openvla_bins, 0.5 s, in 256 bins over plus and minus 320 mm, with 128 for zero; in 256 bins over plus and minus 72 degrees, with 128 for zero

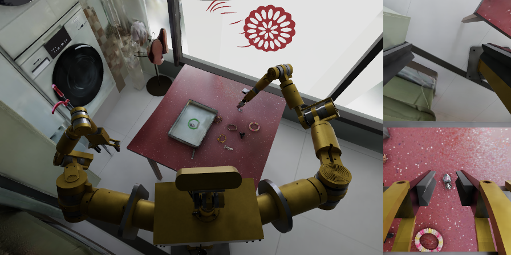R 314 -147 1403, -20 30 93, 67 -65 36, 31. L -455 132 1224, 2 51 86, 100 -6 1, 91. Camera 1217, -1 -49 -87

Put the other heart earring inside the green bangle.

128 134 138 128 128 128 91 128 128 128 128 128 128 255
